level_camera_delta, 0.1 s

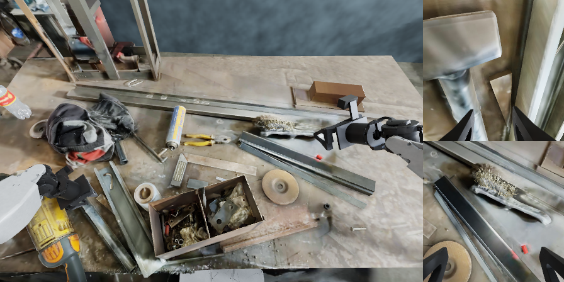R 375 550 379, -24 76 61, 93 -1 37, 89. L -436 748 221, 15 99 5, 77 -15 62, 37. Base. Head 0 58. Camera 807, 0 85 53, 100 0 0

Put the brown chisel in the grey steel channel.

R500500500 L502500500500500499501 B500500500 E500500
